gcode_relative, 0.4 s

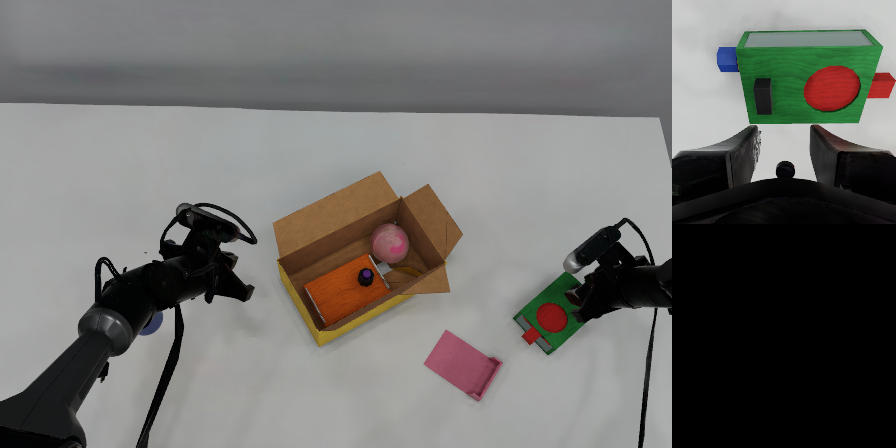R 363 -355 108, 29 22 -93, -63 78 -1, 38. L 368 200 184, 49 -29 -82, 48 88 -2, 0. Camera 37 43 1065, 41 0 -91, 2 -100 1

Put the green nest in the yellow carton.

T1 G91 G1 X-1.3 Y-12.6 Z-5.3 A0.1 B-0.4 C0.4 S38.2
